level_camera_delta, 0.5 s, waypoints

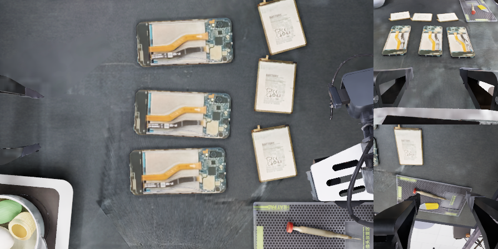R 204 718 -47, -4 100 -2, 97 5 23, 63. L -229 754 20, 87 50 0, 0 1 -100, 63. Camera 865, -2 100 2, 100 2 0

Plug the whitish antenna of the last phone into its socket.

R511509502501500495501 L500500500500500500501
